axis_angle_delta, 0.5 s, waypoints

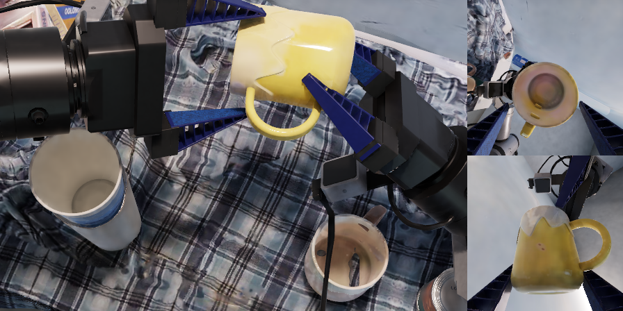R 451 -19 306, 26 86 44, -87 0 50, 83. L 431 40 310, 43 -87 -25, 50 0 87, 103. Camera 142 -5 871, 34 7 -94, 19 -98 0

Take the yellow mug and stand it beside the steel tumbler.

right rotation: -0.51 0.36 -0.78 0.1; gripper: 6.1
left position: 1.5 -2.8 -0.9; rotation: -0.48 0.74 0.47 0.3; gripper: 10.3
